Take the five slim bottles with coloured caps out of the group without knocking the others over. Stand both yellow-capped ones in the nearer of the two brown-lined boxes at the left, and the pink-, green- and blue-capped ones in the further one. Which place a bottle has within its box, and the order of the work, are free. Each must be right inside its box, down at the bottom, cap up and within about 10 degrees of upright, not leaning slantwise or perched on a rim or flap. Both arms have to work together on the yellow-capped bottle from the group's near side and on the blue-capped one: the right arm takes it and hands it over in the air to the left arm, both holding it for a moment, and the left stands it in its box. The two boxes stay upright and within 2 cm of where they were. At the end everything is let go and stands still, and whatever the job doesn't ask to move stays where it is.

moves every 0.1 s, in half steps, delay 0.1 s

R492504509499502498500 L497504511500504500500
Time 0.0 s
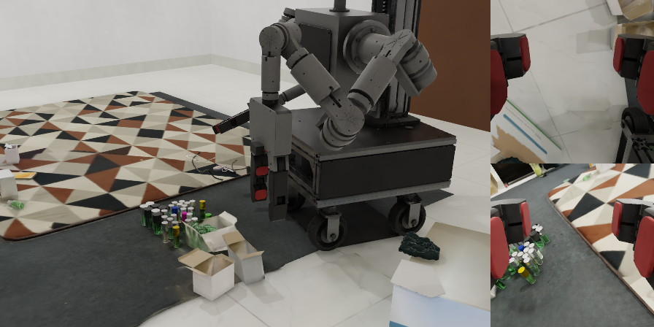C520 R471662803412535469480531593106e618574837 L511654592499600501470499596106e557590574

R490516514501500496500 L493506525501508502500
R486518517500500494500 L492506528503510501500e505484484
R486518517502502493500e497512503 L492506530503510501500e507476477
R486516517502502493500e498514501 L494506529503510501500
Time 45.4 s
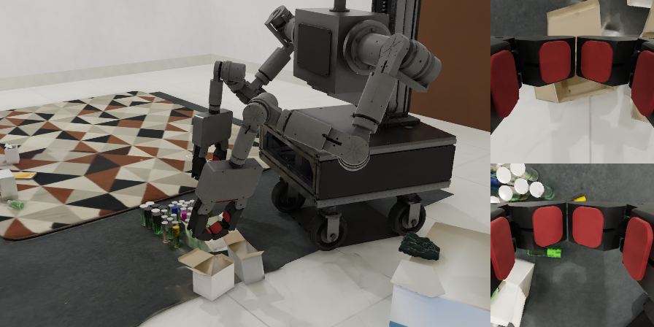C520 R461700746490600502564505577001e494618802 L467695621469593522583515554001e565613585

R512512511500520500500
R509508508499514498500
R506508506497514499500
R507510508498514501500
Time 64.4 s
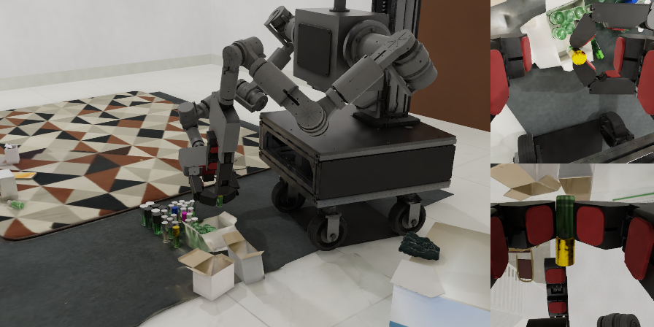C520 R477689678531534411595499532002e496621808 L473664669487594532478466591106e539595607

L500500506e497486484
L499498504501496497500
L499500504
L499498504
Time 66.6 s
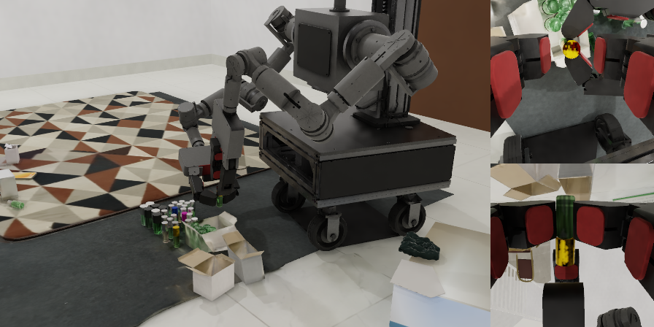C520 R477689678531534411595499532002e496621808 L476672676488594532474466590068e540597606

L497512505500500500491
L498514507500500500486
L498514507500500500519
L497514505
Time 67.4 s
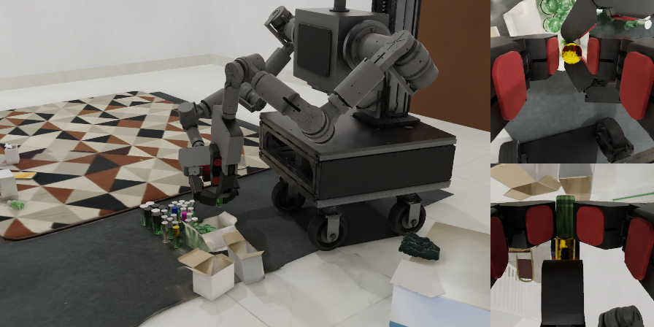C520 R477689678531534411595499532002e496621808 L475677678488594532474466590048e541599607

L499508504
L499508504
L501506502500500500514
L499504503500500500460
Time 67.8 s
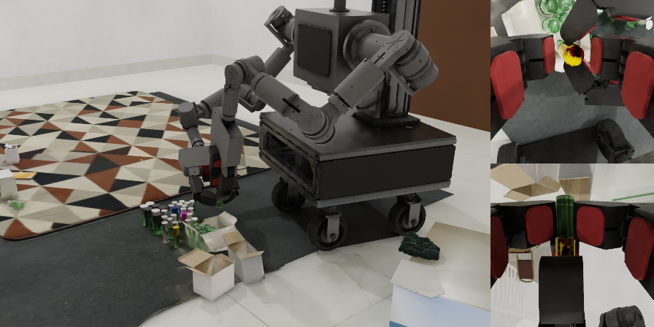C520 R477689678531534411595498532002e495621808 L475679678488594532474466590049e541599608

L499504503500500500460
L499506504500500500487
L499506504
L499504503
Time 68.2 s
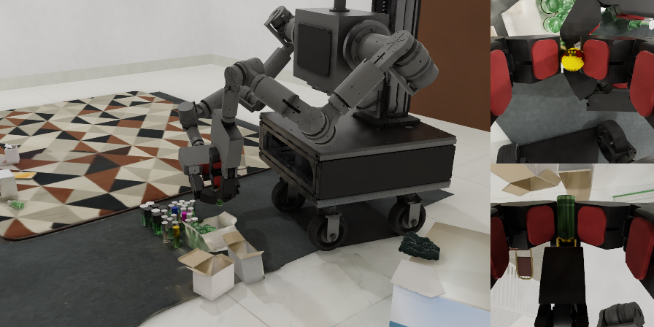C520 R477687677531533411595499532002e495621808 L475681679488594531473466590003e541600609

L499504503
L499504504
L499502504
L499502503
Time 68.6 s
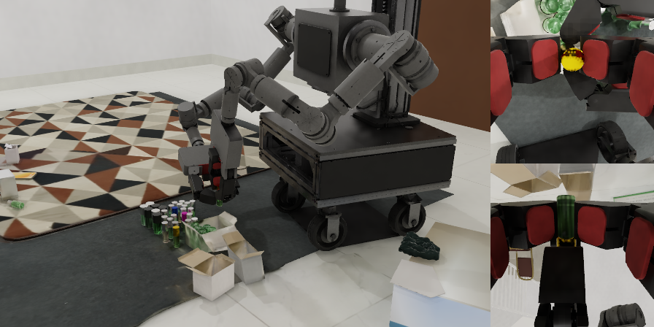C520 R476688677531533411595499532002e495621808 L475681679488594531473466590003e541600609

L499502503
L499504503
L499504504
L499504504
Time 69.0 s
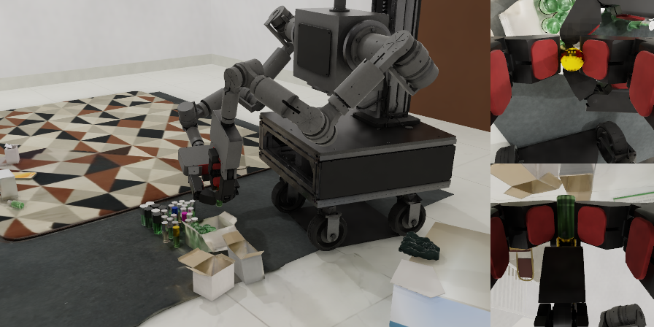C520 R476688677530534411595499532002e495621808 L474682679488594532473466590003e541600609

L499504503
hold
hold
hold
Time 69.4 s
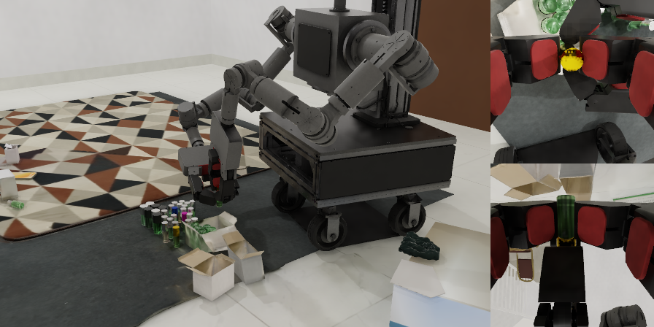C520 R476689678530534411595499532002e495621808 L474682680488594532473466590003e541600610

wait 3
R495496510500500500538
R487492519500500500538
R490492516500500500528
R492496515500500500535
R490498516500500500540
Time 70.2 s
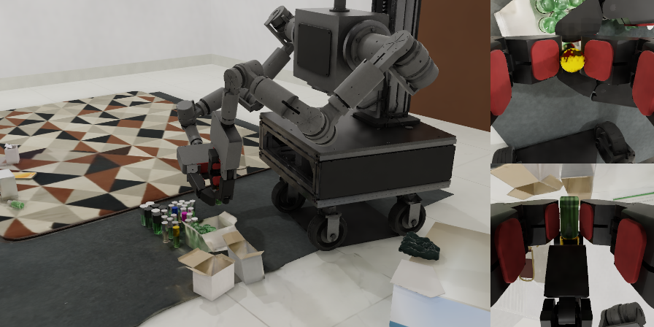C520 R475687680531534411595499532051e495621810 L474682681488594532474466590002e541600610

R491504519500500500538 L501494497
R492508521500500500540 L501490496
R493508523500500500513 L502486493
R491506526 L502482493
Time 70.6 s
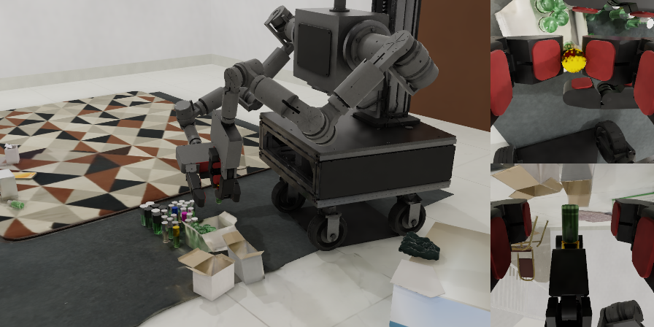C520 R473688684531533411595499532106e494620811 L475681681488594532474466590002e541600609

R490506528 L502480493
R491506524 L502482493
R493504523 L504486486
R491502526 L508488479
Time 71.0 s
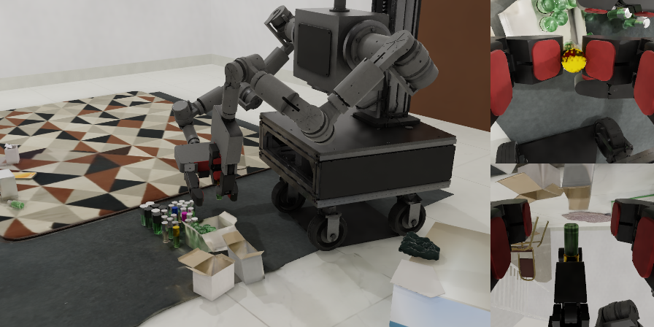C520 R472690689531533411595499532106e492619813 L475677679488594532475466590002e540599608

R490502528 L509490474
R490502528 L509490476
R490500528 L509490474
R492500521 L506492479
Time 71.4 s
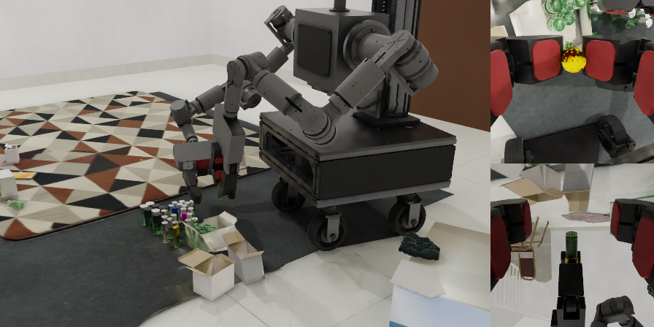C520 R470690695531534411595499532106e491619815 L477675674488594532474466590002e541599605

R496502514501496510500 L509502481499492496498
R500504508501494518500 L511512480498482492498
R500506506502492520500 L512514477495478491498
R500506506504494513500 L508510485496486493498
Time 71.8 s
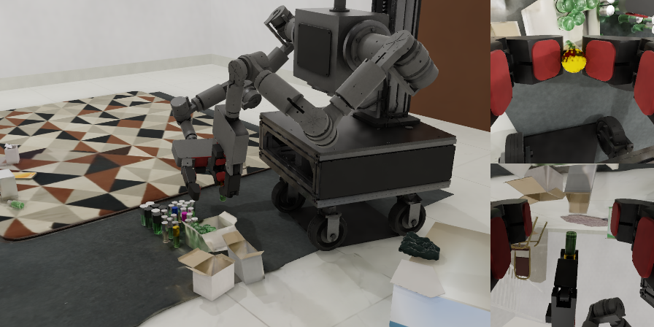C520 R469689697530536412594506535106e492619818 L478675670489595530466468588002e542599603

R500504506503496516500e514512517 L508510485498486494498
R500502506501494518500 L511514482498482492498
R500508508504492520500 L513516481498480492498
R497504505502494514500 L508510485498486494498
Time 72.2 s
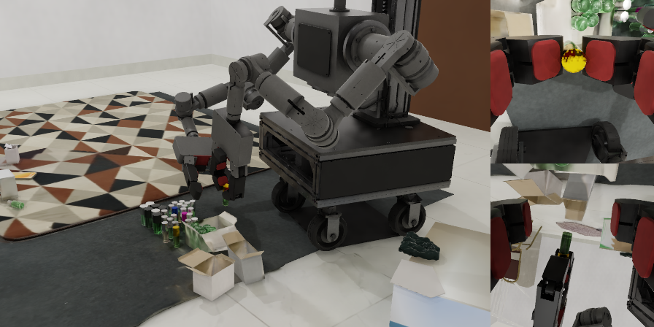C520 R469690698529541414590517539106e495621821 L480678667490596527454471584002e543600603

R499504504502494514500 L508510485498486494498
R500506506503492518500 L511514480496480493498
R499506509503492522500 L512514477496478493498
R500504506502494514500 L508510485498486494498
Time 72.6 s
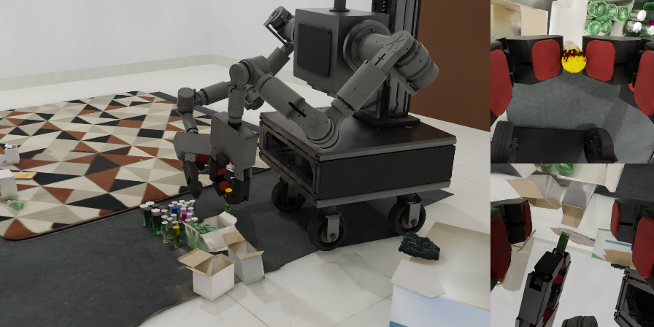C520 R468690699528546416586527544106e495621824 L482680663491597524442475578002e544602603

R500504506502494514500 L509510487498486494498
R500504506503492518500 L511514482496480493498
R498504507505490522500 L512516477496478493498
R499506504502494514500 L508510485496486495498
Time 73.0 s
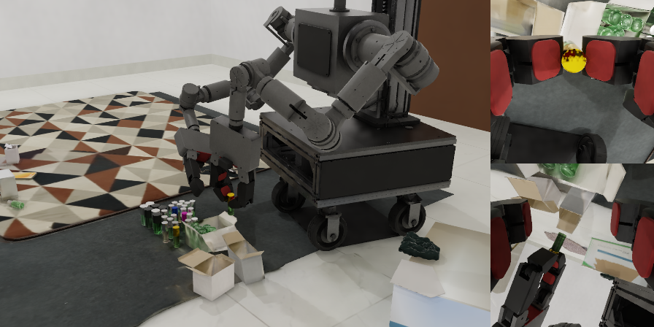C520 R468691700527551418579537549106e496622826 L484683659493598521432480570002e545603603

R499504504502494514500 L508512485496486495498
R500504506503490518500 L510514478496480495498
R499504509504490520500 L512514477496478495498
R497504505502492514500 L510510486496486495498
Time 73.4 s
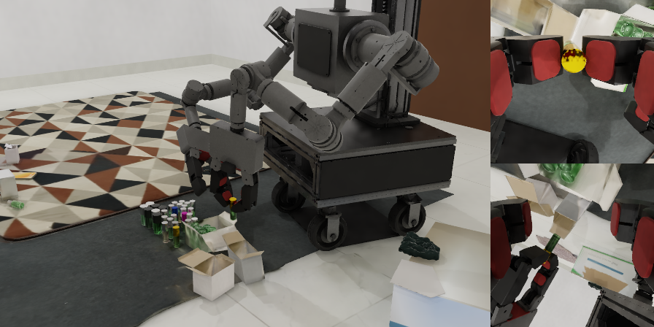C520 R469692701525556421571544554106e497622828 L486686656494598518423484562002e545604604

R497504505502492512500 L510512484496486495498
R499504504503490516500 L509514482496482495498
R500502506503490518500 L509512482497480497498
R500502506504492513500 L510510484497484497498
